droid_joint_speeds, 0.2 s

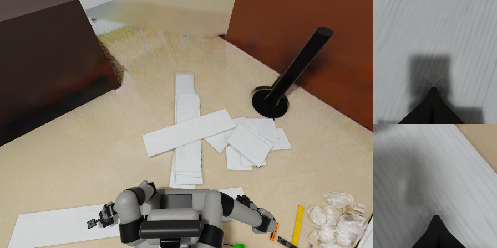R joints 15 72 -39 -51 22 -62 -34, 124 -420 20, 31 62 -72, 89 -45 0, 0. L joints -15 -19 120 -87 -7 34 5, 16 496 20, -24 49 -84, 89 45 1, 0. Camera 34 -36 1331, 49 -3 -87, -2 -100 2

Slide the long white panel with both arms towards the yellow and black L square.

[0.02, 0.00, 0.03, 0.05, 0.20, 0.04, -0.09, 1.00, -0.07, -0.05, 0.07, -0.05, 0.01, 0.05, 0.07, 1.00]
